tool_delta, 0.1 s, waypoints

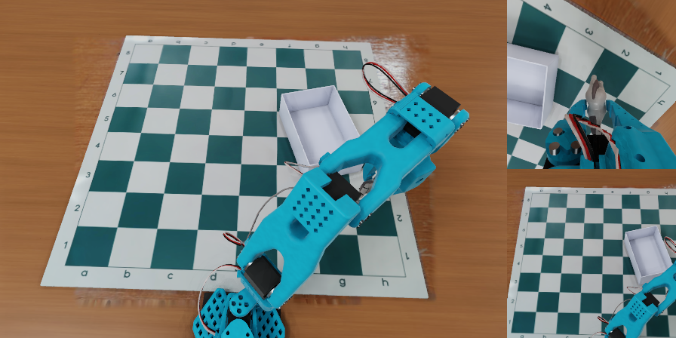R 165 404 239, -7 100 0, 45 4 -89, 20. Camera 476, 1 84 54, 100 -2 0

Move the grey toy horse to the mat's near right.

R503503521499493480496
